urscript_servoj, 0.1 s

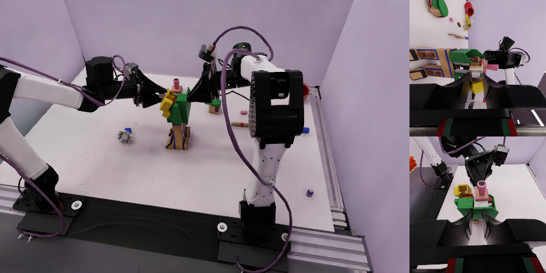R joints 13 98 79 -42 -74 -57, 320 -75 226, -8 97 -22, 100 8 -4, 24. L joints -25 86 44 31 35 -79, 324 22 216, 51 -85 -16, 1 -18 98, 31. Camera -346 -219 727, 70 11 -71, 15 -99 0
servoj([0.2269, 1.7032, 1.3866, -0.7336, -1.2983, -0.9975]) # right
rq_move(189) # right
servoj([-0.4408, 1.5053, 0.7594, 0.5495, 0.6103, -1.3838]) # left
rq_move(171) # left

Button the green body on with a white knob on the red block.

servoj([0.2279, 1.7088, 1.3882, -0.7249, -1.2976, -0.9990]) # right
rq_move(190) # right
servoj([-0.4422, 1.5036, 0.7597, 0.5279, 0.6083, -1.3818]) # left
rq_move(202) # left
